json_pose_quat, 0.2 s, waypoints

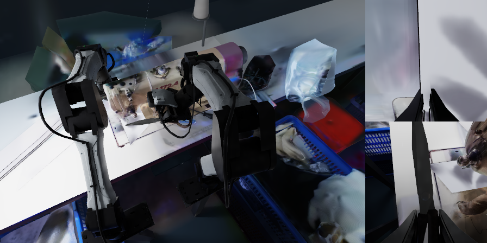R 219 -98 159, 17 63 -76, 98 -16 9, 23. L 476 35 34, 2 -1 -100, 1 -100 1, 8. Camera -126 2 703, 47 -24 -85, -44 -90 0
{"right": {"position": [0.219, -0.098, 0.159], "rotation": [0.195, -0.703, -0.620, -0.290], "gripper": 0.023}, "left": {"position": [0.476, 0.035, 0.034], "rotation": [0.006, 1.000, 0.006, 0.008], "gripper": 0.008}}

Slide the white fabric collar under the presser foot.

{"right": {"position": [0.215, -0.092, 0.165], "rotation": [0.208, -0.692, -0.621, -0.305], "gripper": 0.000}, "left": {"position": [0.473, 0.036, 0.021], "rotation": [-0.003, 1.000, 0.009, -0.004], "gripper": 0.000}}
